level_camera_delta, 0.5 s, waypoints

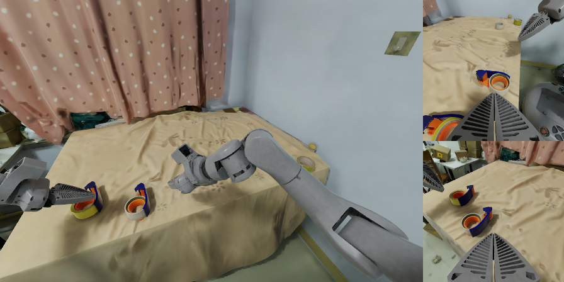R -153 477 445, -61 68 41, 56 0 83, 0. L -426 482 392, 61 67 42, 57 0 -82, 0. Base. Camera 645, 0 55 84, 100 1 0

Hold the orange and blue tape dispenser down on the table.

R500500500500500500500 L500500500500500500500 B518517493
